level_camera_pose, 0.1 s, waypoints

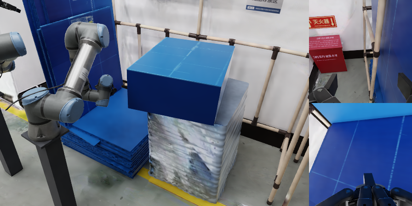R -356 860 1598, -27 51 81, -81 34 -48, 0. L -869 384 1677, 46 54 71, 83 3 -56, 87. Camera 1463, 1 54 84, 100 -1 0
R411715650473551581419534452000 L283596669546554571583503444087

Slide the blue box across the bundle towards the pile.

R412704637478552582421540453000
